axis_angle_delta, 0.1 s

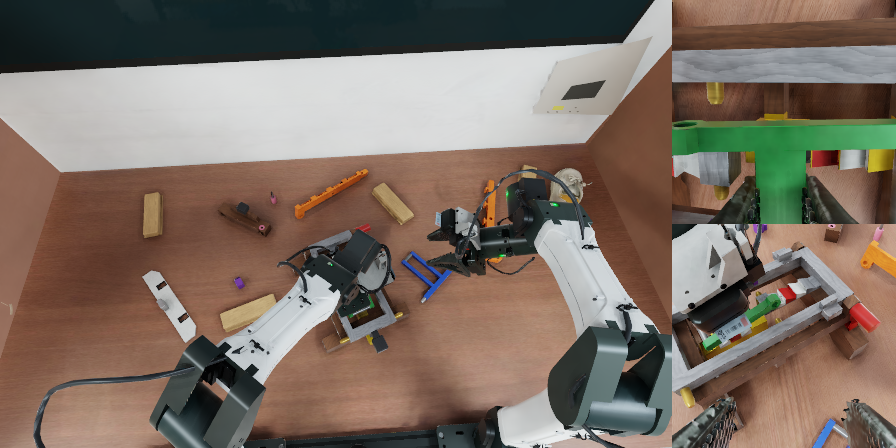R 343 -169 213, 19 79 -58, 97 -24 0, 50. L 312 -3 102, 26 -17 -95, -92 -34 -19, 20. Camera 57 43 865, 48 -3 -88, -7 -100 -1

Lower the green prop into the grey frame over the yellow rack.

right gripper: 5.0
left position: -0.1 0.0 -1.2; rotation: 0.56 0.83 0.00 0.4; gripper: 0.0
